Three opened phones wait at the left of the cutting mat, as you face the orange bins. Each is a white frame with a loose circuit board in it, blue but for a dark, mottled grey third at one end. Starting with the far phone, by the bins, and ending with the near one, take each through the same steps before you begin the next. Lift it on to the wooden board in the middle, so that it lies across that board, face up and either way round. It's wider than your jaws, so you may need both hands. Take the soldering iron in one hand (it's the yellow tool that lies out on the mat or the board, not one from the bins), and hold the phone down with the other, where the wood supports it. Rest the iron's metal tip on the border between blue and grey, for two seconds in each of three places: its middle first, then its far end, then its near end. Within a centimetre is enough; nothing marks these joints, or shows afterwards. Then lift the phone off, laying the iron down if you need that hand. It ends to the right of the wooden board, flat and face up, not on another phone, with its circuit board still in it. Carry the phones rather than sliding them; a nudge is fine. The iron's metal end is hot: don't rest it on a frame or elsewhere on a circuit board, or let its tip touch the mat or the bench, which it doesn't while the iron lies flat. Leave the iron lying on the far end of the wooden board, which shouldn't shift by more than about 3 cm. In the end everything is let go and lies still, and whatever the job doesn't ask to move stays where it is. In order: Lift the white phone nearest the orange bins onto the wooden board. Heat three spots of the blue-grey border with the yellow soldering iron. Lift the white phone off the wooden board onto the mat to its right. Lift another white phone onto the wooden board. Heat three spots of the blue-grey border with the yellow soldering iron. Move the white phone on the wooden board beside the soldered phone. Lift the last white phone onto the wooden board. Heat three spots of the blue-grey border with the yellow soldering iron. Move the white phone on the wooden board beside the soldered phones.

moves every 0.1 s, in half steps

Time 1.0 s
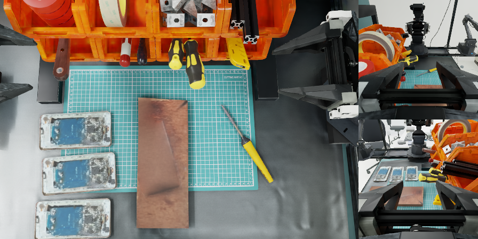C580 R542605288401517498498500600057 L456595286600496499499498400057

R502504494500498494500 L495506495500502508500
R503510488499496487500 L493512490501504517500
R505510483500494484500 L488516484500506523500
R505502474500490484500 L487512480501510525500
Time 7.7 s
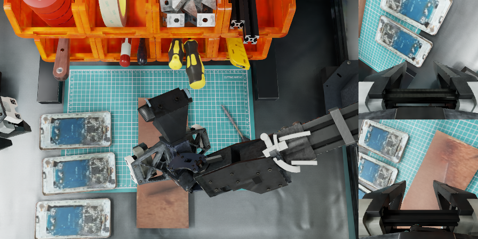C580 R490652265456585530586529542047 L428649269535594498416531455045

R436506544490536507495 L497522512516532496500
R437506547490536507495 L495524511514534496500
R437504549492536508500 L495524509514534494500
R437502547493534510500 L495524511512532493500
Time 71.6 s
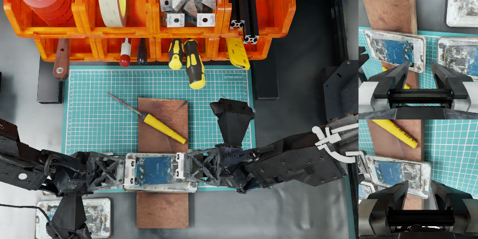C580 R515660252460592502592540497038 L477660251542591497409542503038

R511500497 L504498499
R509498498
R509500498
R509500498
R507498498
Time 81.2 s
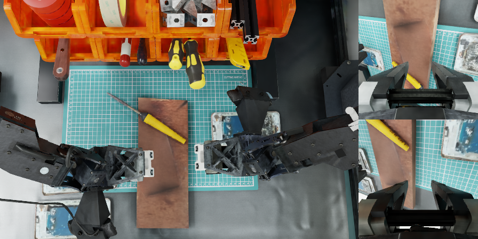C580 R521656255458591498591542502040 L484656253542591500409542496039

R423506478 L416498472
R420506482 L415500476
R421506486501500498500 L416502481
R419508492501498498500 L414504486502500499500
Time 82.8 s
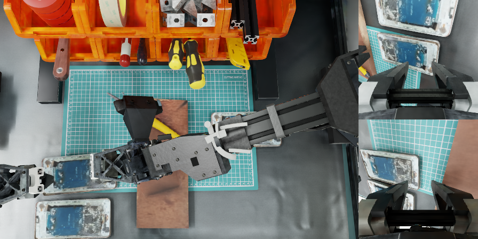C580 R475663252460591496591540508040 L436661247543590501410543491039

R479506502 L476518510
R478504504 L477518508
R480502505 L479518509
R479502507 L481518509
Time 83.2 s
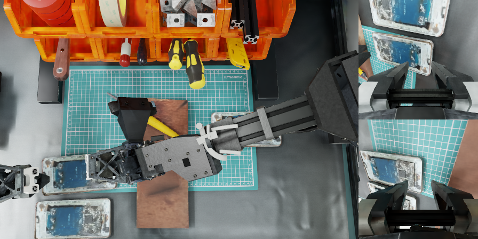C580 R472665252460591496591540508040 L434662246543590500410543491039

R480502505 L481518509
R486498504 L485516510
R489494503 L489514509
R493494502 L491512510
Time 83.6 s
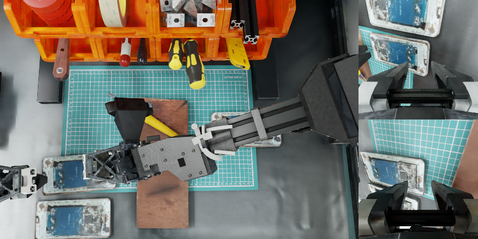C580 R471666252460592496591540508040 L433663246543590500410543491039

R493492504 L493510510
R495492505 L492510512
R495492503 L492510512
R495494505 L493508509
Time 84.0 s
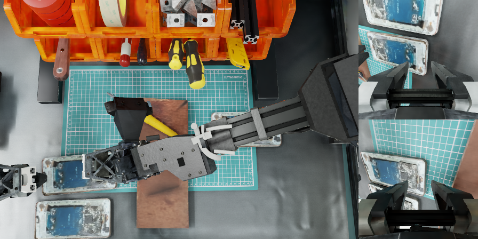C580 R471665252460591496591541507040 L432664247543590501410542492039

R495494505 L496504505
R498496501
hold
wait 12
R499512498500498500500 L504510499500498500500
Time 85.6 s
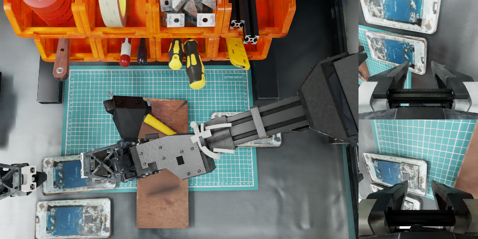C580 R470665253459591496591541507040 L432665248542591502410542492039

R499526498500496500500 L510518503500496500500
R497534495 L510522503
R501540498 L512520503498494499500
R503532497 L507514504
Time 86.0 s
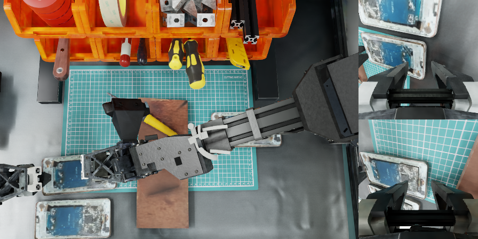C580 R469668252458591495590542509040 L433668247542591502410542491039

R502524501 L507506504
R502520499 L505504505
R500516500 L507502504
R494510498 L509502505
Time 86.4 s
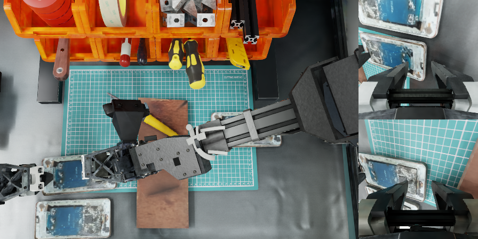C580 R469670252459591495590542509040 L433669248542591502410542491039

R494510498 L511502505
R494512500 L513500504
R496516501 L514498502
R496518501 L515496500
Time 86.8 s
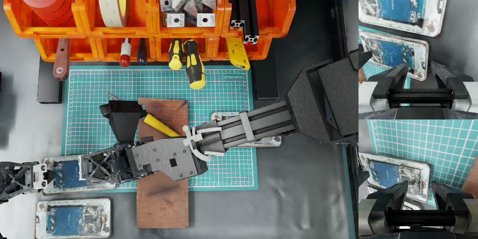C580 R467670252458591495590542509040 L434670249542591503410542491039

R493516502 L517496499
R493514502 L518494497
R493514502 L517494499
R495516503 L518494497
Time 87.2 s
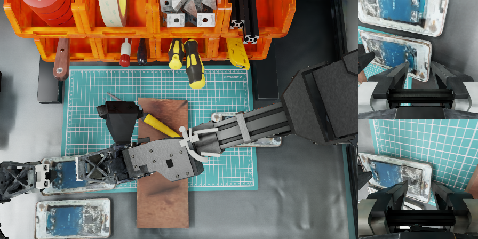C580 R466670251459591495591542509039 L435670249541591503409541492039

R495514503 L517494499
R497514503 L519492499
R497514503 L519490497
R497516503 L519490497
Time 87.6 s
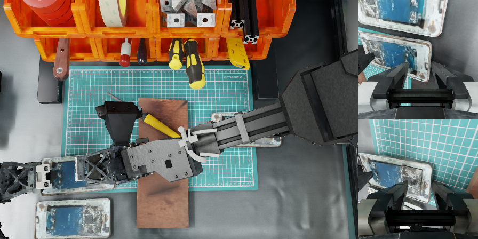C580 R466670251459591495591541509039 L435670249541591503409541492039

R497516503 L519492499
R497514503 L519492499
R499516504 L519490499
R497514503 L519490499
R497496503 L521490500
R496476501 L521488500
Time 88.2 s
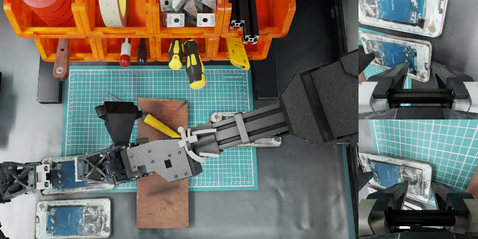C580 R466670251460592495591540509040 L435670249541591503409541492039

R495456503 L521472500
R494440500 L519458499
R498422501 L521446498
R502406501498500508500 L528442497497498497500
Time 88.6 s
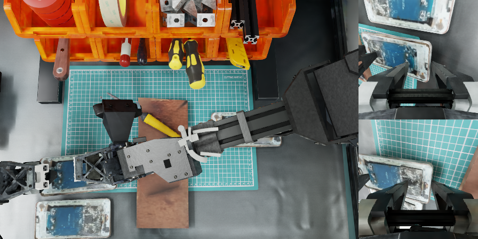C580 R468665251463593496592537509040 L437664249541591503409541493040

R529426500500502508500 L554456501
R556452499500504508500 L581470502495500496500
R555472497500504508500 L579480501
R560480494498504508500 L583484500495500496500
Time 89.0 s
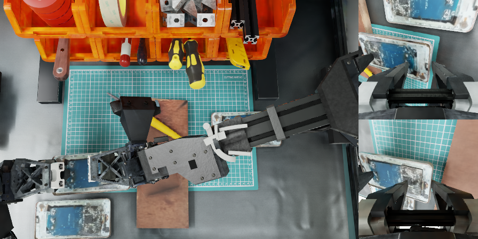C580 R477660251463593497592537508040 L446661249540592502409540495040

R565486497498506508500 L590482498497502497500
R559486496498504506500 L585482499495502495500
R561490496500504506500 L587484501495502495500
R568494496500506506500 L593484501495502495500
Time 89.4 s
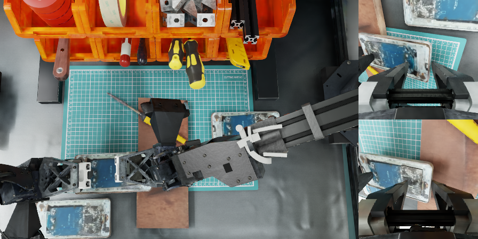C580 R489660251462592498592538504040 L458660250540592502408540498040

R561492496500504506500 L585484499495502495500
R563496499498504506500 L587484499493502494500
R565498499498504506500 L591484501493502494500
R561500498501504504500 L587484501493500494500
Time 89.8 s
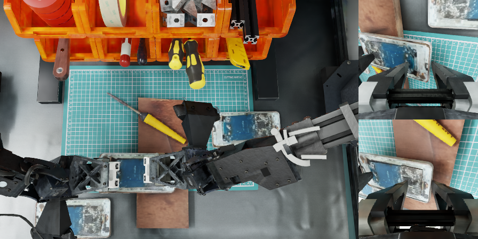C580 R502660250461592500592539501040 L471661250539592500408539501040

R550504499 L577486501494500492500
R539506501499502504500 L566490500496500493500
R533510501 L558490500496500493500
R524508503 L550488499496498493500
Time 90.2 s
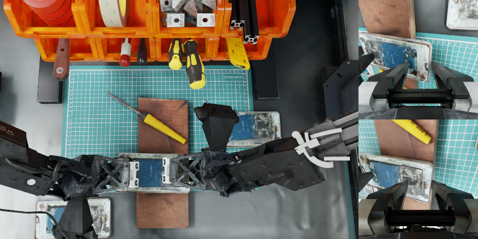C580 R509662250461592500592539500040 L478662251539592500408539503040

R518504501 L546484498494498492500
R512502501 L537482500494498492500
R506504502 L534486499494498492500
R503510503 L529492500494498492500
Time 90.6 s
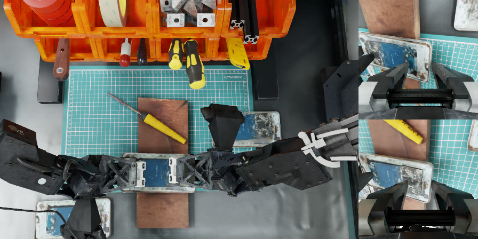C580 R512663250460592500592540500040 L481663251538592499408538502040

R503514503 L529494500496498491500
R502516501 L529494500496498491500
R501514502 L529488500494498490500
R499512502 L525484499494498492500
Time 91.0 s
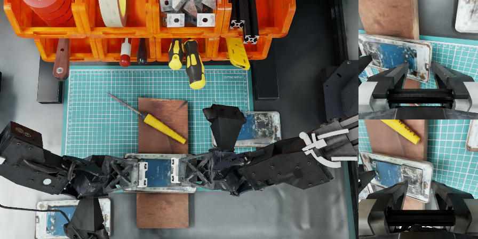C580 R512664250459591500591541499040 L481666251538592499408538503040

R499510504 L525480501496498493500
R501510504 L525480501496498491500
R499510504 L525480501496498491500
R499510504 L525480501496498493500
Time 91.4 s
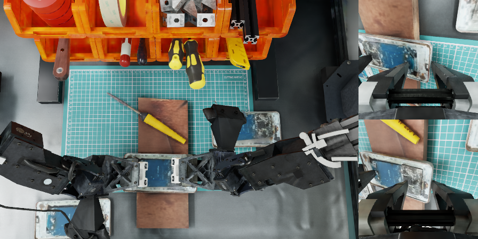C580 R512664250459591500591541499040 L481666251538592500408538503040

R498508501 L525478501494498492500
R499510502 L523478498494498492500
R499510504 L525480501496498491500
R499510504 L525476499496498491500
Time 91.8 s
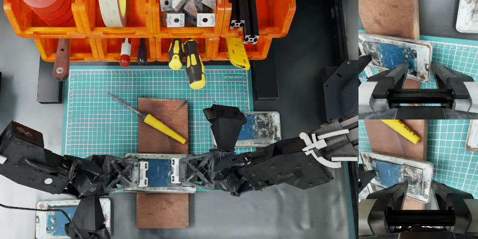C580 R512664250459591500591541499040 L481666251538592499408538502040

R499510504 L523478500496498491500
R499514504 L523478498496500491500
R499518504 L523478498496498491500
R507512504 L515482498494498492500
